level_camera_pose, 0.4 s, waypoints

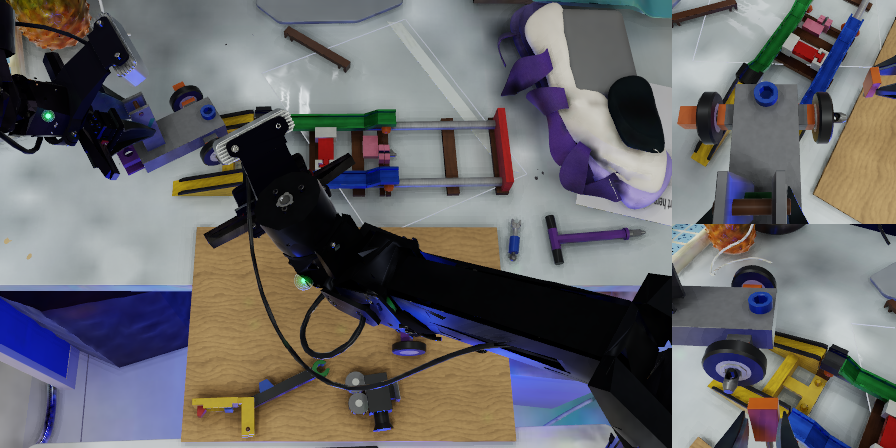R -83 708 356, -46 43 77, 85 -4 53, 12. L -202 682 394, 64 70 30, 50 -9 -86, 22. Camera 855, 1 93 37, 100 -1 0
R479677339454543577585496553012 L449670348564570530550491414022

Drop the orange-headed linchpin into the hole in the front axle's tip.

R474672342452532582586499550000 L449670348565570530550491414000
